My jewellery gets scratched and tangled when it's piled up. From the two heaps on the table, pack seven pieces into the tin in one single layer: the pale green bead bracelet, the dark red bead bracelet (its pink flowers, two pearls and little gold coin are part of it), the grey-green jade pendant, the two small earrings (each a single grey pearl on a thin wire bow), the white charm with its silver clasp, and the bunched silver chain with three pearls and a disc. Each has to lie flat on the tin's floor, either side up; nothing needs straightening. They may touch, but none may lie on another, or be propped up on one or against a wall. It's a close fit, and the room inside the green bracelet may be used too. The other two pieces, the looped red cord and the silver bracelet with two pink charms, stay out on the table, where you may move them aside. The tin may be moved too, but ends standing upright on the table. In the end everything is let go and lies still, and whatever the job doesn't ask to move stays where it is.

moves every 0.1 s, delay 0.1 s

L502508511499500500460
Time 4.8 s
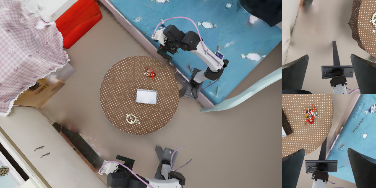C583 R538777355454588516535501594087 L474776189455588516537502593087

L504516521498500499460
L507530539496499499460
L509537550495497499480
L510544555493495499488
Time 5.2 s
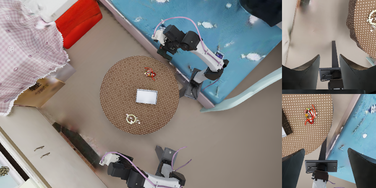C583 R538777355454588516535501594087 L475783200457589516542504591034

L507548554492492499500
L504550553491491499500
L503553552490490499500
L503549554492491500500
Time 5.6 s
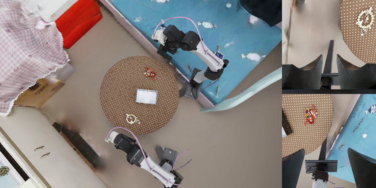C583 R538777355454588516535501594087 L479798221460591510544510589028

L501543556494491502500
L501544556494492503500
L500544557495492504500
L499542559496493504500
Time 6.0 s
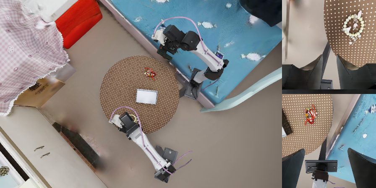C583 R538777355454588516535501594087 L482816240463593500543517589028

L499541559496493504500
L497544541497494504500
L496547521498495504500
L493533505499496504500
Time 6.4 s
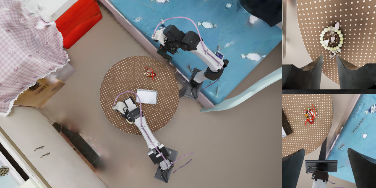C583 R538777355454588516535501594087 L483833258462593494541522589028

L494524495497496503500
L495515494497497502500
L496510495498498502500
L497507496498498502500
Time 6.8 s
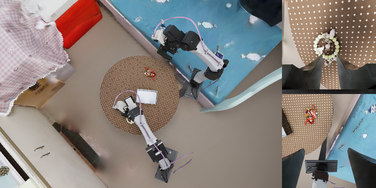C583 R538777355454588516535501594087 L482839259461592494539522589028

L498506495498498502500
L498506496498498502500
L498506496498498502500
L498504497
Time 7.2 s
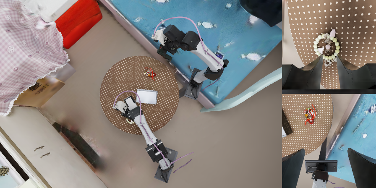C583 R538777355454588516535501594087 L482839259461592494538523590028

L498503498
L499503498
L500502499
hold
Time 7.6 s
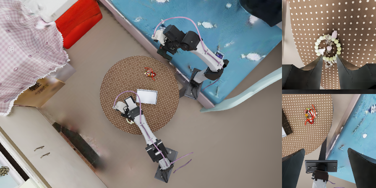C583 R538777355454588516535501594087 L482840258459591492537524590028

hold
hold
L498499501501509501500
L495499503502517502500
L496501500501521501500
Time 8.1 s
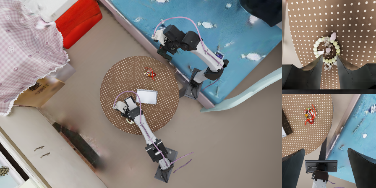C583 R538777355454588516535501594087 L481842259458591494539524589028

L496496499501522500500
L497494498501516500500
L497495498501511500500
L498499497501507499500
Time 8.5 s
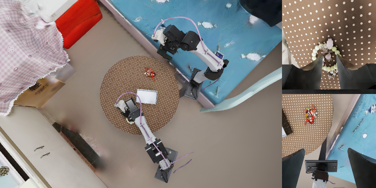C583 R538777355454588516535501594087 L480847259457590500553525581028

L498503496501504498500
L499505495500503498500
L500507495500502498500
L501507494500502497500
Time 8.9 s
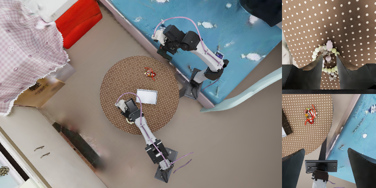C583 R538777355454588516535501594087 L479847259456590503555524580028

L501508493499501497500
L501508493499501497500
L501508493499501497500
L501508493498501497500
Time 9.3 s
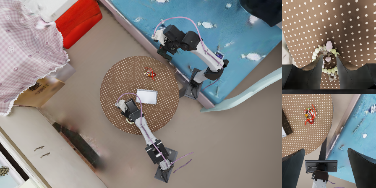C583 R538777355454588516535501594087 L479847259455589504555524580027

L501508493498501497500
L501508493498501497500
L501508493498501497500
L501508493498501497500
L501508493498501497500
L501508493498501497500
L501508493498501497500
L501508493498501497500
L501508493498501497500
L501508493498501497500
L499497498500501499500
L498487504503500501500
L497485503502501500500
L496483501
L496483499501501498500
L495483498501501498500
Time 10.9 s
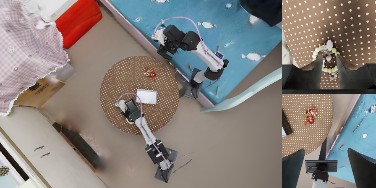C583 R538777355454588516535501594087 L479847258456590503556525579027

L496490499501501498500
L498497500501502498500
L499498502502503499500
L499499502502503499500
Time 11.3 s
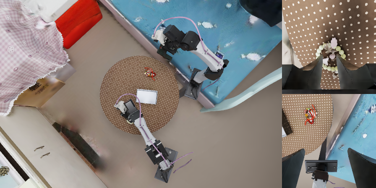C583 R538777355454588516535501594087 L479846256457591500555525580027

L500499501501502498500
L500498500501502498500
L500497501
L500497501
L500497501
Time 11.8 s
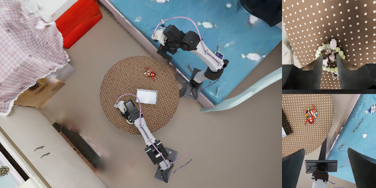C583 R538777355454588516535501594087 L479847257457590501555525579027

L500497501
L500497501
L500497501
L500496501
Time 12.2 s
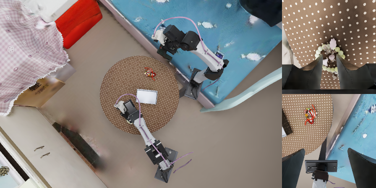C583 R538777355454588516535501594087 L479847257459591502557524579027

L499496501
L499496501
L499496501
L499496501
L499500502
L500503502
L499505502
L499506503501500502500
L500506502
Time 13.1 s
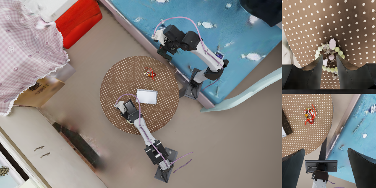C583 R538777355454588516535501594087 L479847257459591503557523579027

L501506499
L502507497
L502506497
L502506497
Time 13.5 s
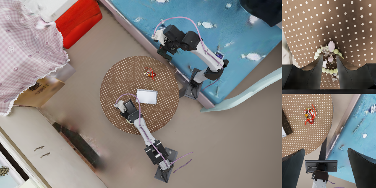C583 R538777355454588516535501594087 L478847258458591504557523579027

L503506498
L502505498
L502505498
L502504499
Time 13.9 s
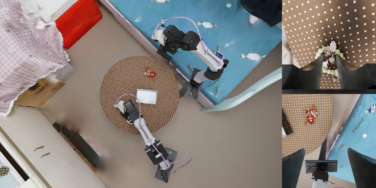C583 R538777355454588516535501594087 L478847257457590503556524579027

L502504499
L502504500
L502504500
L502504500
L501504499
L501503499
L502503500
L502503500
L502503500
L501503500
L502504500
L502504501
L503506501
L504508501500501498500
L504508501
L505509501
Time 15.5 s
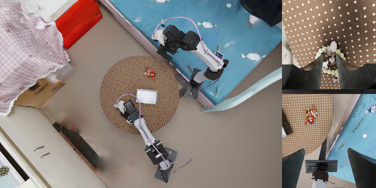C583 R538777355454588516535501594087 L478847257456590503556524579027

L505509501499500497500
L505509501499500497500
L505509501499500497500
L505509501499500497500
L505509501499500497500
L505509501499500497500
L505509501499500497500
L505509501499500497500
L505509501499500497500
L505509501499500497500
L505509501499500497500
L505509501499500497500
L505509501499500497500
L503501499503496496493
L501493498507491495493
L503494498509488494495
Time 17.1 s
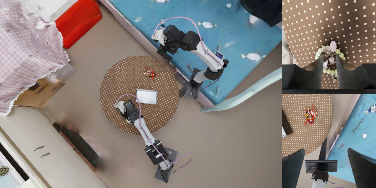C583 R538777355455588516535501594087 L479848257458591504556523580023

L502493499511486494500
L502494500510488495500
L503496501508491496500
L503498502505494498500
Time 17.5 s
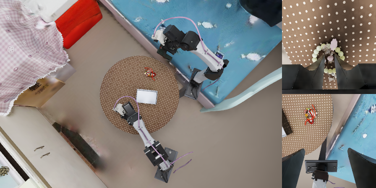C583 R538777355455588516535501594087 L480849256462593505548514587020

L503500502504496498500
L502501502503497498500
L502502502502498498500
L502501502502498498500
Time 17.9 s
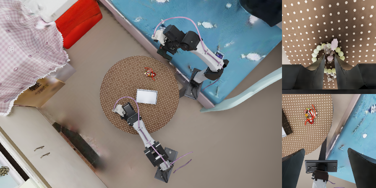C583 R538777355455588516535501594087 L480849256462592506546513588019

L502501501502498498500
L502501501502498498500
L502501501502498498500
L502501501502498498500
L502501501
L502501501
L502501501
L502501501
L502501501
L501501501
L502501501
L502501501
L501501501502498498480
L502501501502498498480
L501501499501498499494
hold
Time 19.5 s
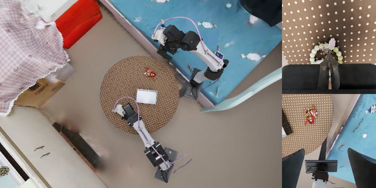C583 R538777355455588516535501594087 L480849257463593508546511588000

hold
hold
hold
hold
hold
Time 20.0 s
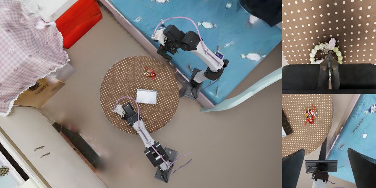C583 R538777355455588516535501594087 L480849257463593508545510589000

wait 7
L500502499
L500502499
L500502499
L500500500500500499522
L500498501501500499522
L499492501501500501516
L497486502503500502500
L496473503502500502500
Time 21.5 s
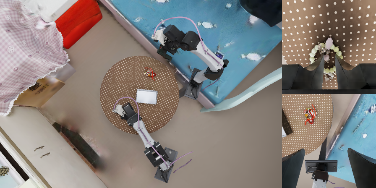C583 R538777355455588516535501594087 L481849257464593509545509589021

L495459504
L487449498504516500500
L476440498510532499500
L477459493508532499500
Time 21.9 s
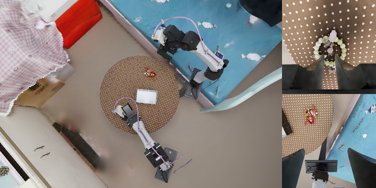C583 R538777355455588516535501594087 L481846253470595507550509586021

L483482494506528501500
L492496502504520502500
L499500503502514501500
L499493506503509502500
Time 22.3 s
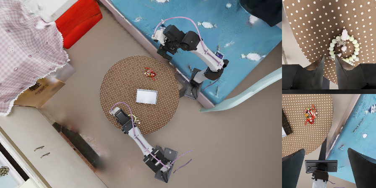C583 R538777355455588516535501594087 L477844249476596516567504575021

L497490506503506503500
L496489505503504503500
L495488506503504503500
L495487506503503504500
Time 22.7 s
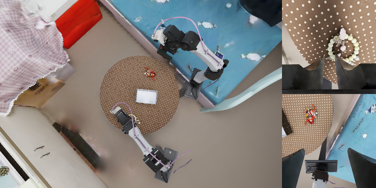C583 R538777355455588516535501594087 L477845249477596518569503572021

L495487505502503504500
L495488505502502503500
L496488505502502503500
L496488505503501503500
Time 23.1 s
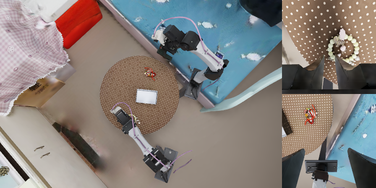C583 R538777355455588516535501594087 L477845249477596518571504571021

L496489505502500503500
L497492504
L497496503
hold
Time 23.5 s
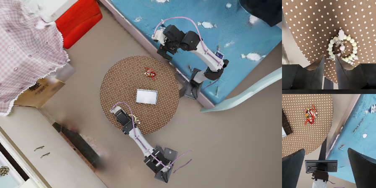C583 R538777355455588516535501594087 L476842250475595520571504570021

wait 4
L500505500
L500510500500500499500
L500515500
L501520499
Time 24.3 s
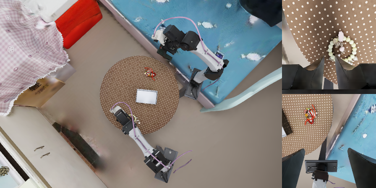C583 R538777355455588516535501594087 L475841251474594522571504570021

L504524497498501497500
L507529493496501496500
L509531491495501495500
L508532489494500495500
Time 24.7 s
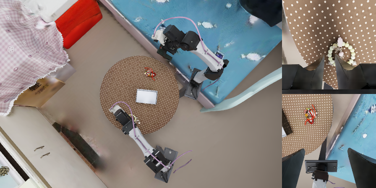C583 R538777355455588516535501594087 L473842253471592525571503570021

L508531489494500495500
L508529490495500495500
L508527490495500495500
L509525490495500495500
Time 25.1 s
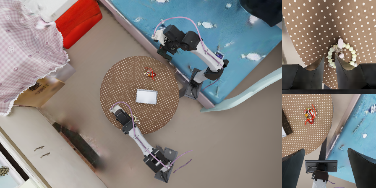C583 R538777355455588516535501594087 L474844253471593525571503570021

L509525490495500495500
L509525490495501495500
L508525490495500495500
L507520491496500496500
L504511495497500498500
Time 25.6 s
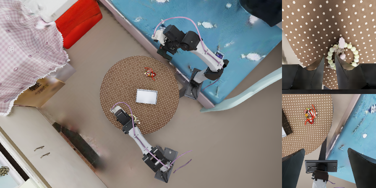C583 R538777355455588516535501594087 L475848251474594522571504570021

L500503498
hold
hold
L499500501500500500485
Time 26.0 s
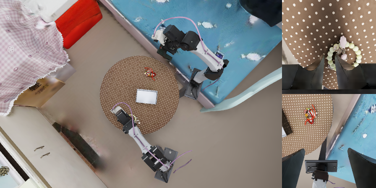C583 R538777355455588516535501594087 L476850250475595520571504570021

L499500501500500500485
L499500500500500500493
hold
hold
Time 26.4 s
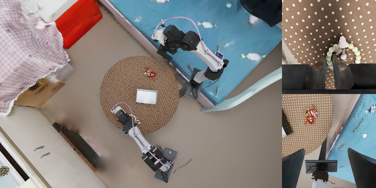C583 R538777355455588516535501594087 L476850250475595520571503570011

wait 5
L497495503501500501490
L495490505503500501490
L489488506503500502490
L485487507503500502490
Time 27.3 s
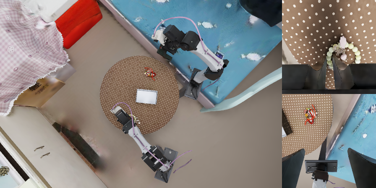C583 R538777355455588516535501594087 L475850251475595521571503570011

L483484507504500503490
L485483506504501503490
L489479505504501503490
L493476505505501503490
